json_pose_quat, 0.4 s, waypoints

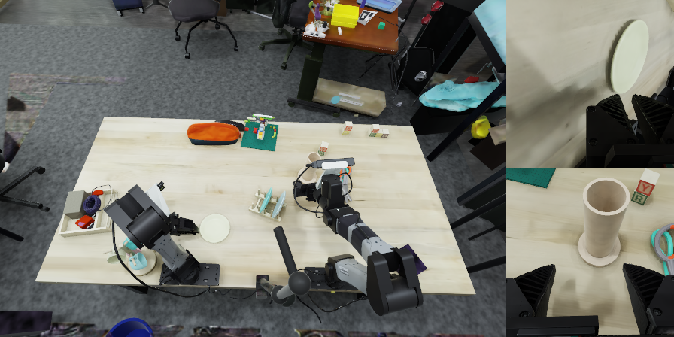R 341 -182 106, 81 13 -56, 16 -99 0, 85. L 148 254 46, 10 -76 -64, 0 -65 76, 16. Camera -176 46 1004, 53 0 -85, 3 -100 2
{"right": {"position": [0.341, -0.182, 0.106], "rotation": [0.038, -0.882, -0.071, -0.465], "gripper": 0.085}, "left": {"position": [0.148, 0.254, 0.046], "rotation": [0.420, 0.906, 0.019, 0.044], "gripper": 0.016}}

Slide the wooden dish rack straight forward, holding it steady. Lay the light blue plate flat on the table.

{"right": {"position": [0.323, -0.161, 0.162], "rotation": [-0.018, -0.910, 0.023, -0.413], "gripper": 0.072}, "left": {"position": [0.169, 0.240, 0.074], "rotation": [0.414, 0.884, -0.145, 0.164], "gripper": 0.021}}
